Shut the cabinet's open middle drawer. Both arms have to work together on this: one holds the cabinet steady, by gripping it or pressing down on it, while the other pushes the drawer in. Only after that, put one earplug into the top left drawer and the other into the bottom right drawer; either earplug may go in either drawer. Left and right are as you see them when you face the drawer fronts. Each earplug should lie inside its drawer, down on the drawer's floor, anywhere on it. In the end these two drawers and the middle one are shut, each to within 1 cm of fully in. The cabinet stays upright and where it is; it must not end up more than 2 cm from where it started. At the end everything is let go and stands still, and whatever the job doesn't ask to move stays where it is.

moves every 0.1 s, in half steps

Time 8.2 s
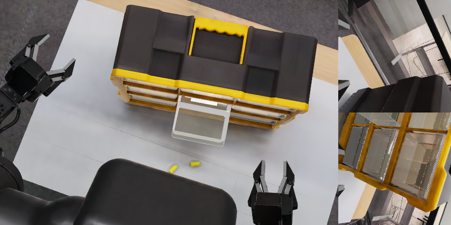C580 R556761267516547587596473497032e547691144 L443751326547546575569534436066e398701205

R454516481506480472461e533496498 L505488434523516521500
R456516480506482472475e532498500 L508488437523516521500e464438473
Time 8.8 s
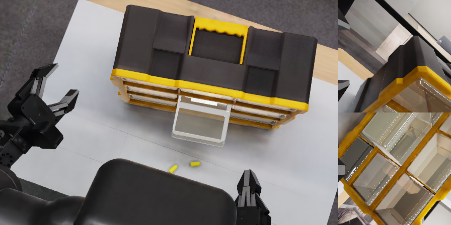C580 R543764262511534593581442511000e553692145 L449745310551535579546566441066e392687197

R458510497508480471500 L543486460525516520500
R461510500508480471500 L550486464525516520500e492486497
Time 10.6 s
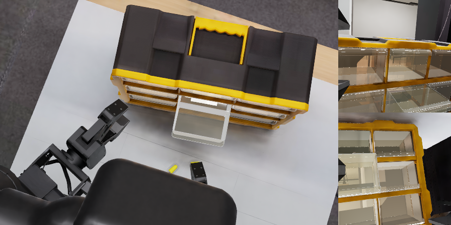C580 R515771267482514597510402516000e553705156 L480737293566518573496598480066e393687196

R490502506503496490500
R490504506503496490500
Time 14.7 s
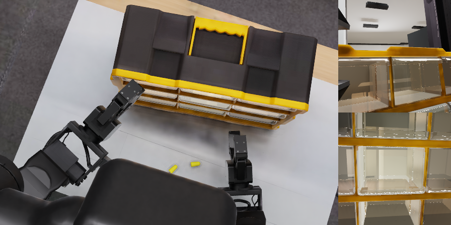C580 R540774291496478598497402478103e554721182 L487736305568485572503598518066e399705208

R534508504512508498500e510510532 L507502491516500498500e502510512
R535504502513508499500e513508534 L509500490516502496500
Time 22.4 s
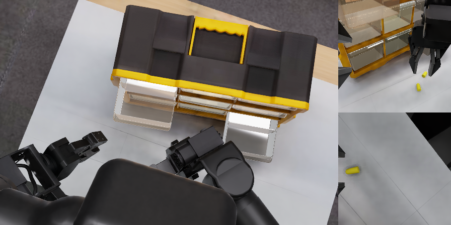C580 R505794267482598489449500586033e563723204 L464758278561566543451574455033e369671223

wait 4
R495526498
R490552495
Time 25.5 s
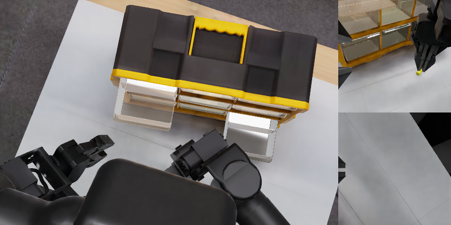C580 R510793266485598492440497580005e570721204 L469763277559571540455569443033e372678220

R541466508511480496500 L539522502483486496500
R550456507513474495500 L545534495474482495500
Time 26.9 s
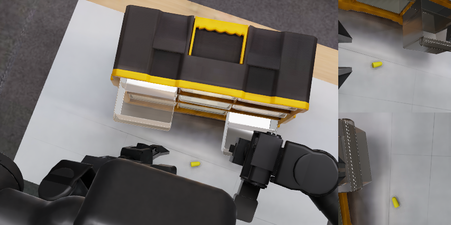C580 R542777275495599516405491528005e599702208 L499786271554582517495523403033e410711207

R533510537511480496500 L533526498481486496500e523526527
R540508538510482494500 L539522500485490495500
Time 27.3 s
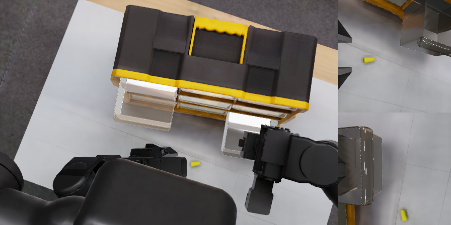C580 R548779281494598521402491516005e601700211 L505791269555583512505511401033e415715211

R505498507 L519514499491492499500e506516526
R502498506 L519512499490494497500e498516533
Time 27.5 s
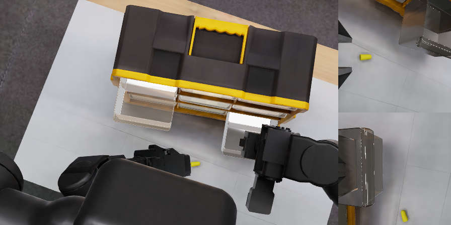C580 R548779281494598521402491516005e601700211 L507793268555583510508506401033e416716213

R501498504 L515510505496496500500
R501498504 L513508506497496499500
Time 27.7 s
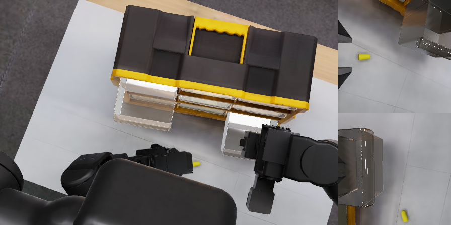C580 R548779281494598521402491516005e601700212 L508794269555583509509504401033e416717215

R501498504 L513506501495496498500e500508522
L511508502496496500500e496510527
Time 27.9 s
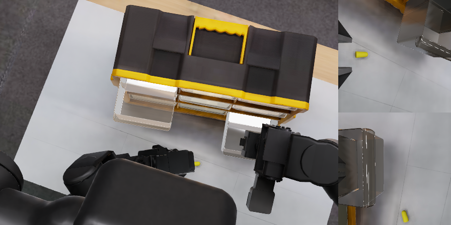C580 R548779281494597522402491515005e601700212 L509795268555583508511502401033e417718216

L510506505497496499500
L511506502497496499500
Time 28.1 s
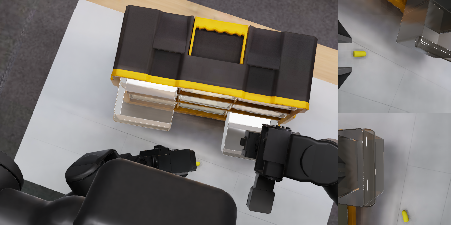C580 R548779282494597522402491515005e601700212 L510795268555583507512500401033e417719217

L506504504
L502500506e497504514
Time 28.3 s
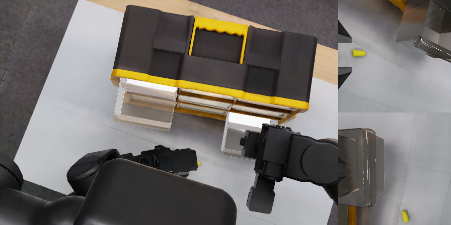C580 R548779282494597522402491515005e601700212 L510796268555583507513500401033e417719218

L500500506e494504513
L501498508
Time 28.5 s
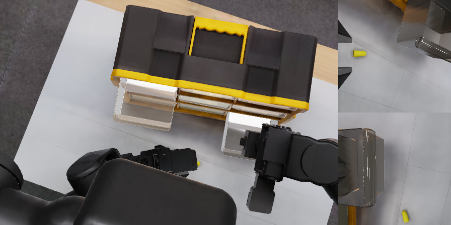C580 R548779282494597522402491515005e601700212 L510796268555583507513500401033e417719219

L502498506
L501498504
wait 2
R499526503499502496500 L519522505
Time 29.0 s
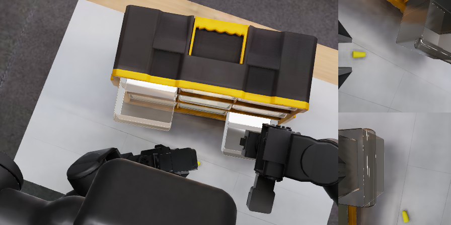C580 R548779282494597522402491515005e601700212 L510796268555583507513500401033e417719219

R500554504497502493500 L534544506
R495564504495502493500 L540552504
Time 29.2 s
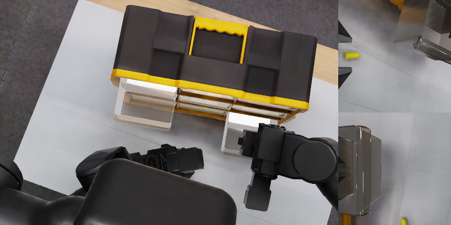C580 R549786282498598521401495516005e599703214 L515801269555583508513501401033e421721221

R495564504493502494500 L541554506e531520546
R496562506495502493500 L532540505e516516547
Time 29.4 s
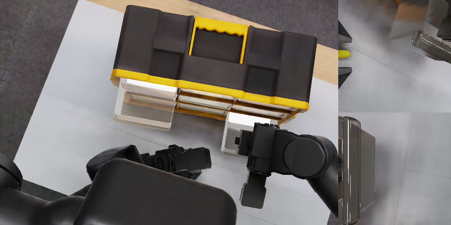C580 R549793283501598519401498517005e595705216 L519806270556583508514500401033e424723225

R498562505495502493500 L515528505
R498548505 L506516500498502501474
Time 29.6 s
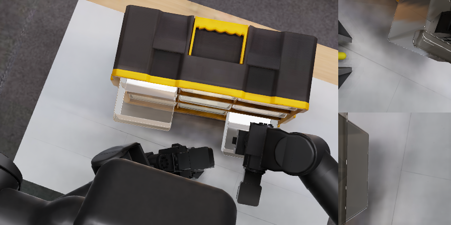C580 R548799283503598517401500517005e593708218 L520808270555583508513500401028e425724228

R498532507 L502508499498500501474
R500516504500502500517 L502502499500500500484e491502516
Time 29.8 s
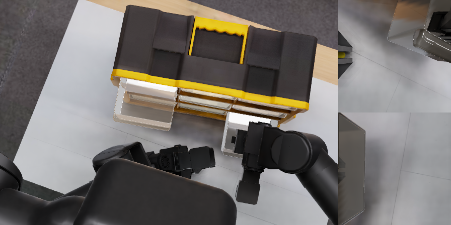C580 R549801284503599517402500517007e592708219 L521809270556583507513500401007e425724228

R498504501501500502517 Le491502516
R496500501501500502512 L496502500
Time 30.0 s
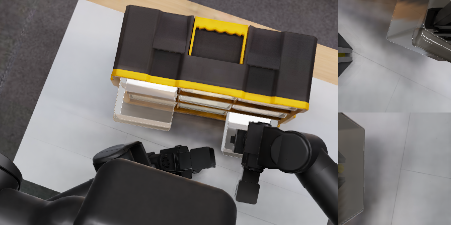C580 R548802284503599517401500517019e591708219 L521809270556583507513500401005e425724230

L496502500
L497502497
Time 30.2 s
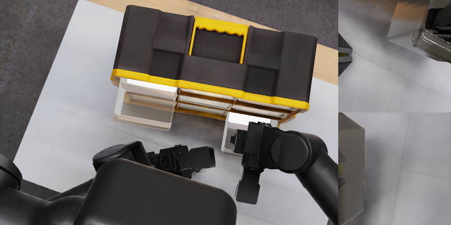C580 R548802284503599517401500517021e591708219 L521809270556583507513500401005e425724230

L497502497
hold
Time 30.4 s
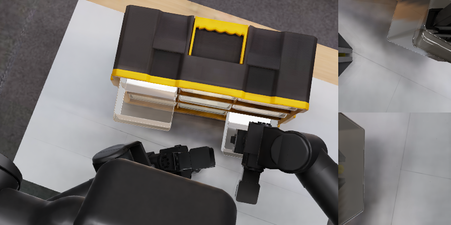C580 R548802284503599517402500517021e592708219 L521809270556583507513500401005e425724230

R498470494
R498440490
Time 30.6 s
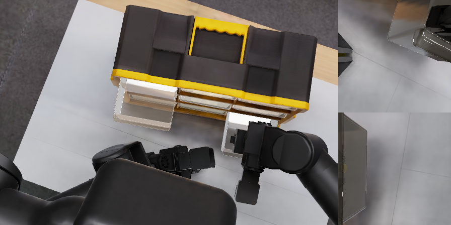C580 R548797283503599517402500518021e593707218 L521809270556583507513500401004e424724230

R500440489
R498440488508500499500 L491490499e480498516
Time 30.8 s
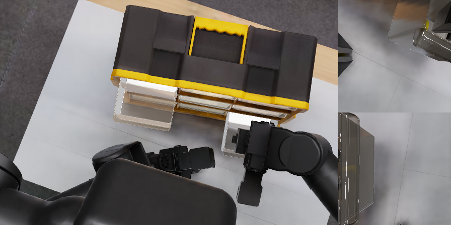C580 R548791283503598518402500518021e595706216 L520809270555583507513500401004e423724230

R498440490512500498500 L486480497e472496517
R496448489510498498500 L491474504
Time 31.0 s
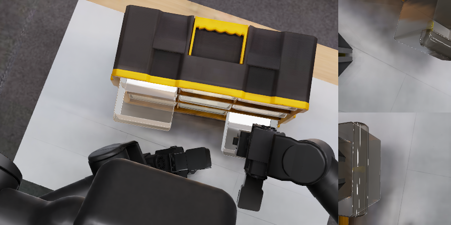C580 R548785282504597523402500518021e597704213 L518807270554584507513500401004e421724232

R497470493506498500500 L501480504
R497484480506500500500 L493480498
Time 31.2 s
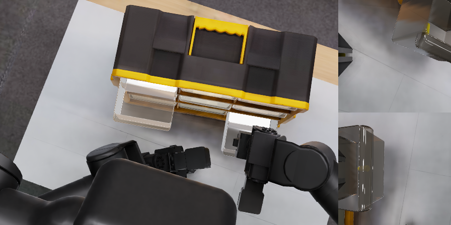C580 R548782282505597526401500517021e599703211 L517805270555583507513500401004e419724232

R497490471508500499500 L489474498
R493494466506500500500 L489472500
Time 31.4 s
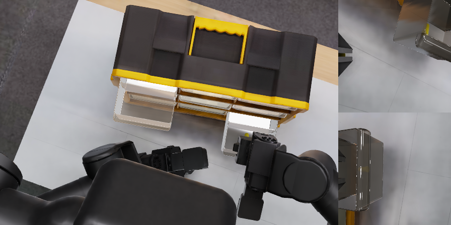C580 R548781280505596529402500517021e600702208 L516803269555583507513500401004e417723231

R494494472 L492476501e479494508
R495496476502500499500 L494482500e480496510
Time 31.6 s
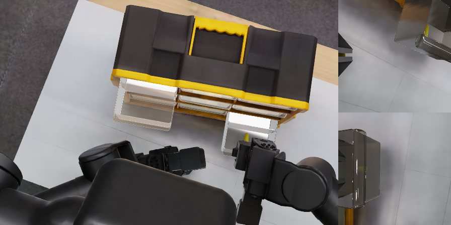C580 R547780277505595530402500518021e600701206 L514802269555584507513500401004e415722232

R497498482504500499500 L497484503
R497498482 L499482503
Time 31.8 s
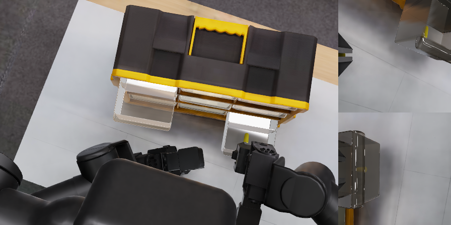C580 R547779276506595531402500518021e601701205 L514800269555583507513500401004e414722232

R495498482503500501500 L498484501
R496498484 L497486499
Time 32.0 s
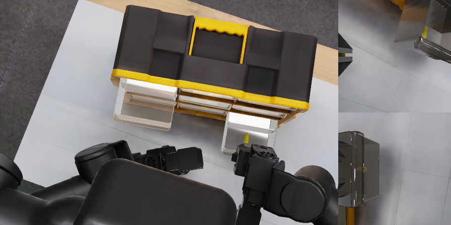C580 R547779275506594533402500518021e601700203 L513799269555583507513500401004e413722232

R495498482502498499500 L498486501
R498500488 L499490503
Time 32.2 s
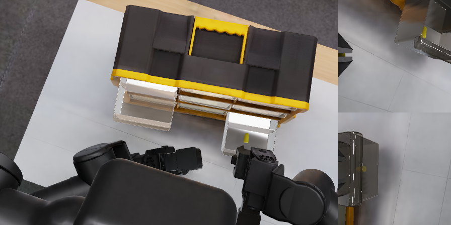C580 R547778274506594534402500517021e601700203 L513798269555583507513500401004e413722232

R498502490 L501494504
R500502494 L503496503
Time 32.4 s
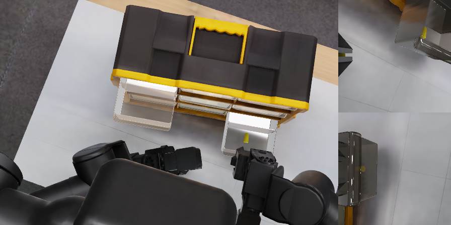C580 R547779274506594534401500517021e601700202 L512798269555583507513500401004e413721232

R500502496 L503496503
R499502496 L503496503
R499502496 L503496501
hold
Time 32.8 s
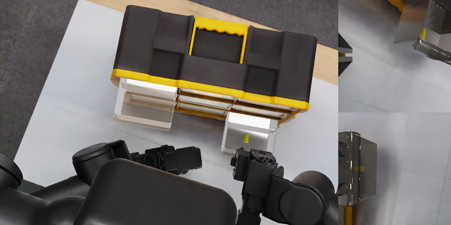C580 R546779274506594534401500517021e601700202 L512798269555583507513500401004e413721232

hold
hold
R497512475508500499500 L475486503505512502500
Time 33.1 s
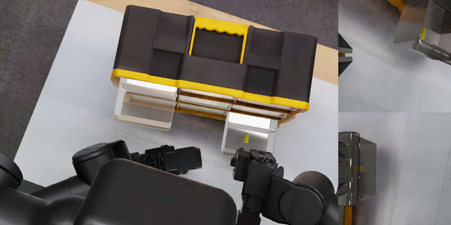C580 R547779274506593536402500517021e601699201 L512797269555583507511501401004e411721233

R493524453516500498500 L448472505510522505500
R485528439511500500500 L445474508511520506500
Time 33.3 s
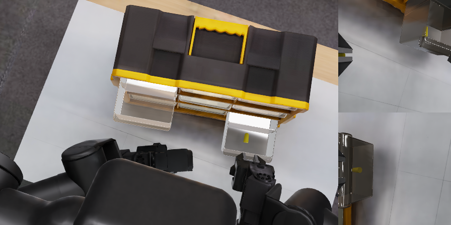C580 R546781269507591542402500517021e601699196 L506794270554584506503505400004e405719235

R490544469510500498500 L449474502509522507500
R497564499514500497500 L442470501511526506500
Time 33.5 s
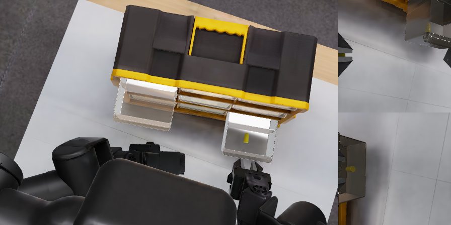C580 R546786268508588547401500517021e600699193 L501791270552585504495508400004e400716239

R499562503510500498500 L447474507510522505500
R503534514 L448472505508522505500
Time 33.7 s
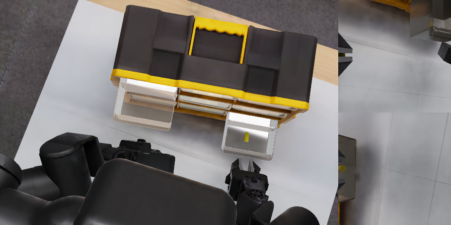C580 R546791268508587549401500517021e598702193 L495789271551586503487511402004e394712242

R507510534 L439470504511524506500
R508498542 L446474504511520506500
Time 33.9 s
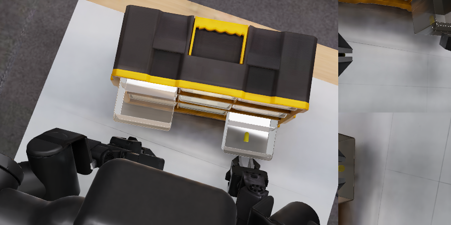C580 R546792271508587548401500517021e597703195 L489786271549587502478515404004e388708246

R509496546 L447474501509522507500
R510496548 L441470501511526506500
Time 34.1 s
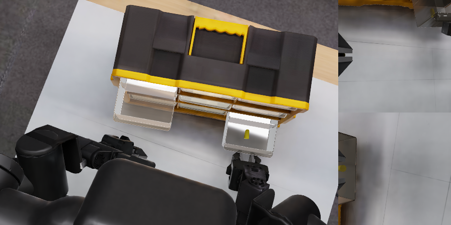C580 R547793274508587548401500517021e597704197 L484783271548588501470518406004e383703249

R510494548 L446474504509520507500
R510496548 L446474504509520507500
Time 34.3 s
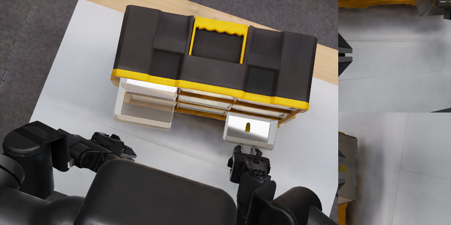C580 R547793278508587548401500517021e596704199 L478780272546589501462520410004e379697253

R509496552 L442468505511526506500
R509494546 L446474506511522506500
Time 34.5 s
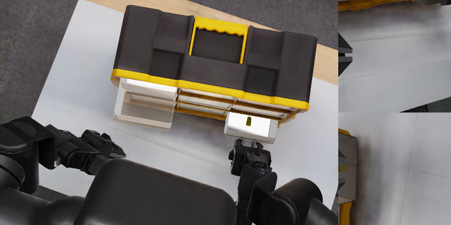C580 R548793282508587548401500517021e596705201 L472777272544590500454523414004e374689257

R510494548 L452466510511522506500
R510496554 L450456510511526506500
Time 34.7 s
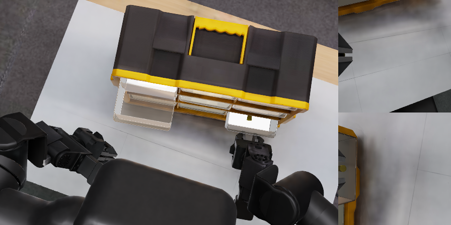C580 R549793286508587548401500517021e595706204 L468773273542591500446525419004e372682261

R509494546 L464466512508520505500
R508494538e491510514 L473462513509520507500
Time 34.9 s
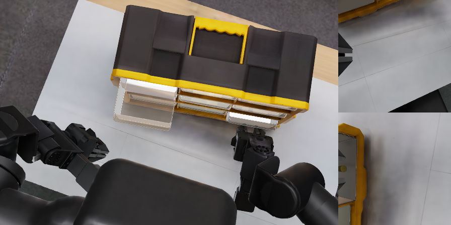C580 R549792289508587549401500517021e595707206 L465770274540592500441526423004e370677264

R507496534e489510515 L472446515512526508500
R504498526 L480456516510520505500
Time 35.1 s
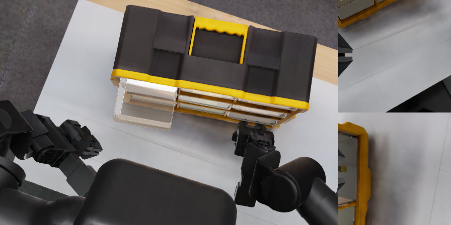C580 R550792292508587549401500517021e594708207 L461764276537593500433527431004e369668269

R496496484502500499538 L490458519510518505500
R491492450502500499538 L493448520510522505500
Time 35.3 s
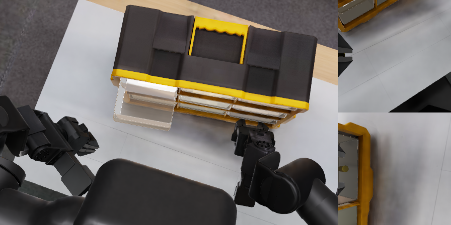C580 R550791291509586550402500517042e594707205 L460759277536593500428528437004e369662273

R489498431498500501526 L494444524510522505500
R487488432498500501509 L493444526511522506500
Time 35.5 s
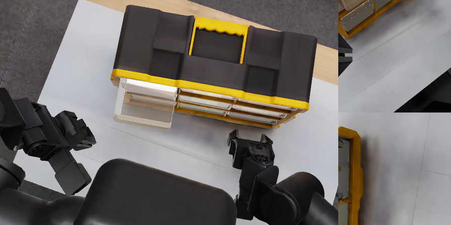C580 R549791284509586550402500517058e596705201 L460754279534594501422528444004e370654276

R488476434 L496440527511524506500
R486474437 L497442527513522506500
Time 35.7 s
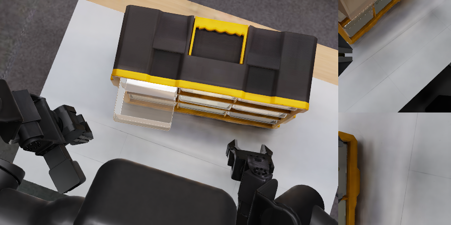C580 R547788277509586550402500518059e597703197 L459748281532595501417529452004e372646279

R492488462 L501440530513524506500
R496498489 L503434529514528508500
